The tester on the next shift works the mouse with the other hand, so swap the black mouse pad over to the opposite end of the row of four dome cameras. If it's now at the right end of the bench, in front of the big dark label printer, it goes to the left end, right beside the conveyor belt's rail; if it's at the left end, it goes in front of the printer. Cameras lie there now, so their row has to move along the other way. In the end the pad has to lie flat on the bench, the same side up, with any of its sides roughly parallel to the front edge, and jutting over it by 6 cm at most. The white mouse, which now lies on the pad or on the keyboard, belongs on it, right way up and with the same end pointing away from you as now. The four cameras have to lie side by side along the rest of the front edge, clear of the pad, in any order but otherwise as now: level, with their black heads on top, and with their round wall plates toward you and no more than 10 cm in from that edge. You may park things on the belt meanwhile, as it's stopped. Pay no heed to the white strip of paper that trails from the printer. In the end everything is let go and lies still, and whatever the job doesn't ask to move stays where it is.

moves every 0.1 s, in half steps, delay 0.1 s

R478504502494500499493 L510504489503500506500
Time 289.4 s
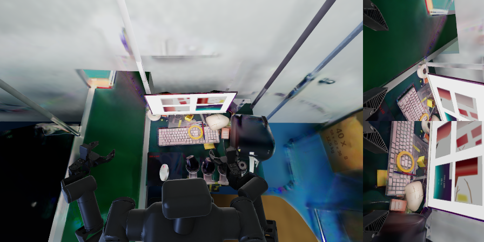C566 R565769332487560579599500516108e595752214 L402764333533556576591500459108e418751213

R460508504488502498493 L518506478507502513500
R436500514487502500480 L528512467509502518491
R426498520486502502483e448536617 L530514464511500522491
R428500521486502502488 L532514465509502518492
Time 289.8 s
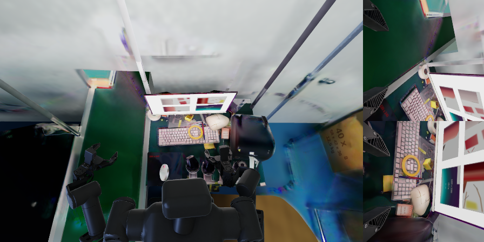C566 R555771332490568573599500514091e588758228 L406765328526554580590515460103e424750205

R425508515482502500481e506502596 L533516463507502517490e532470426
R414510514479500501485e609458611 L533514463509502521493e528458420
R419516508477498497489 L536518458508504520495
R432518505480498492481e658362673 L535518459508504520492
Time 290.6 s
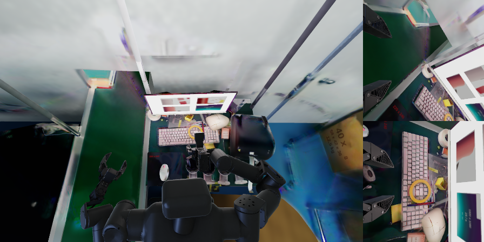C566 R527776334491586551599504509058e610733276 L418769316513547587580546463087e437734179

R437504521486502493488 L536518460507502517495e503432454
R431504516484502496481 L534518461509502518492e488426458
R430508513482502495484 L541522456508504520493
R432506514484502496489 L536522458508502520495
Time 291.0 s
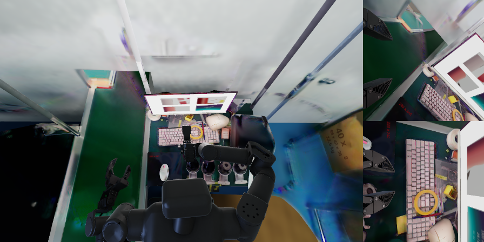C566 R511779336496593536600502506034e596721297 L425771308507541591570563467077e439721170

R431508511483502498482 L535518459509502518492e489444478
R430510513481502497484 L535518459509502518493e473442482
R431510511481502497489e420466537 L540522458506504519495
R432516510483504498486e422462534 L539518460508504520491
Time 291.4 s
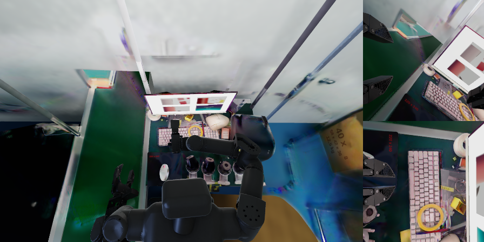C566 R499781337497597524600501505018e582718304 L430773302502535594560574471070e438712166

R436522514486504497489 L536516460509502518493e486466493
R440526511484502496493 L534518461509502518495e472466497
R461544506490502497494 L539520460508504520492
R477562506496502500500e462492503 L537518459509502521493
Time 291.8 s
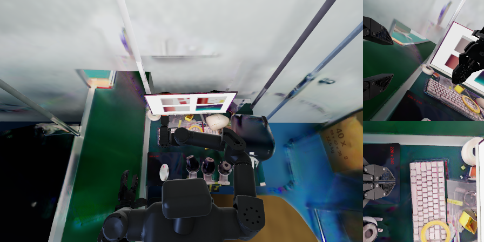C566 R485786340499599513600501502000e566714308 L438776294499526597545586477062e437707165

R489566499495500497500e471490503 L531516462509500518495e487486500
R502554505 L538518457509502521491e479490501
R501550503 L552520448513504527493
R503532499 L550526443513502527488
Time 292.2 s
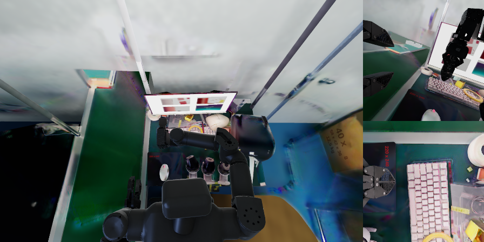C566 R484798340500599511600500502000e561714308 L445778285497516599528595486052e438705164

R503514495 L549528444513502527492e508516502
L530518468508500515494e476514508
Re501482507 L535522471507502513492
Re498478508 L540526462510502519493
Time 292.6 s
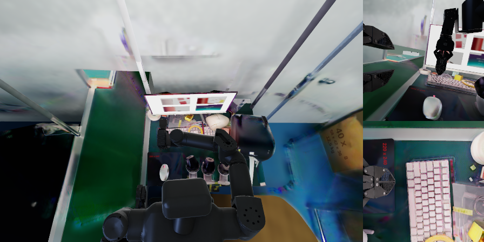C566 R484801339500600510600500502000e560714308 L452781277496507600513599494043e440708165

R502498505 L543536457509502518495e507534508
L537540463505500512500e490540515
L537540472503502506500
L532536478503502504500
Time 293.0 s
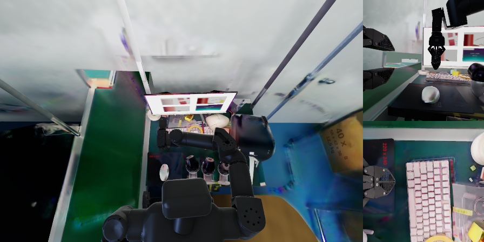C566 R484800340500599511600499502000e560713308 L460789268496502600503600498038e441715167

L521530482503502504500e493532514
L516522486503500504500e480528517
L516518490
Re502486505 L514516494
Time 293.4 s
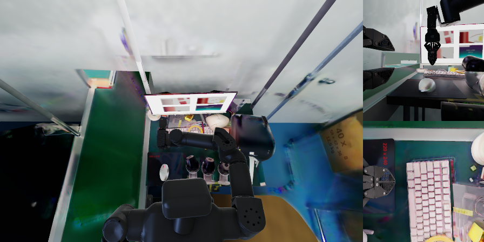C566 R484800340500599511600499503000e560712308 L463794265496500600500600500038e440720169

Re502486505 L507514495
R504498502 L506510497e480516512
L506510497e475518514
L511508497
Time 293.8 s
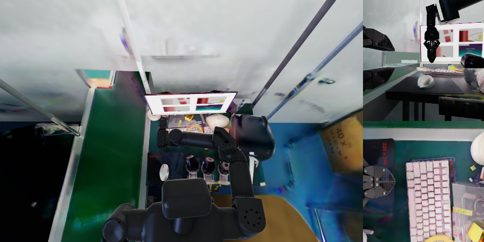C566 R484800340500599511600499503000e560711309 L464796264495500600500600500038e439722170

L509510496
L505510496
L503506499e489510508
Le487508507
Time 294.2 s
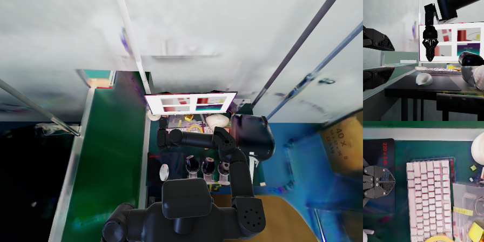C566 R484800340500599511600499502000e560711309 L465798263495500600500600500038e438724172

L504498502
hold
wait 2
R499520502
R499540502
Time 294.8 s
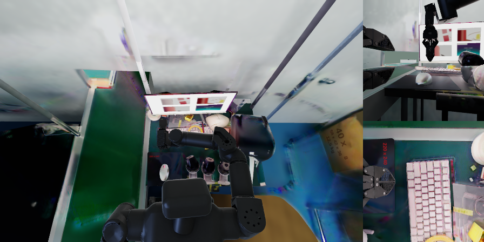C566 R484801340500599511600500502000e559711309 L465798263496500600500600500038e437725172

R500554500
R499554497
R499546497
R499536497e491528486
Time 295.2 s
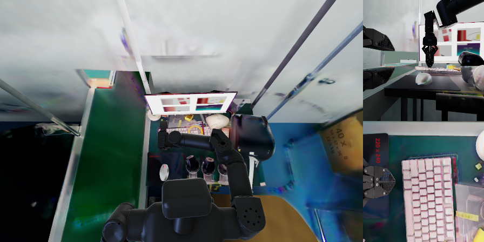C566 R484811341500599511600500502000e557715307 L466798263496500600500600500038e437725172

R499528497e495528488
R497524494
R496520495
R497516496
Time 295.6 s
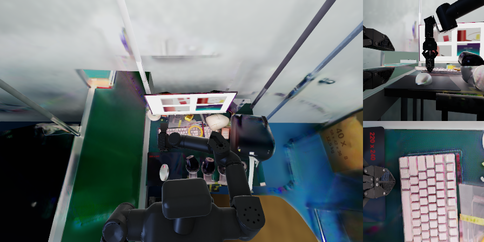C566 R483816341500599511600500502000e555719305 L466798263496500600500600500038e437725172

R499516497
R501510498
R499510497
R499512497e500518491
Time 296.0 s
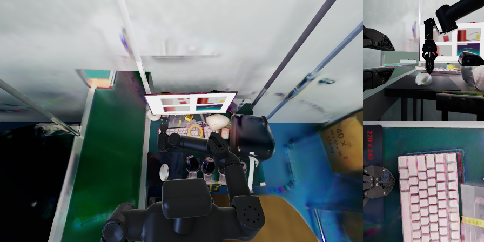C566 R484818341500599511600499502000e554720304 L466798263496500600500600500038e437725172

R498514495
R496508495
R497502496
R496500495e498494504
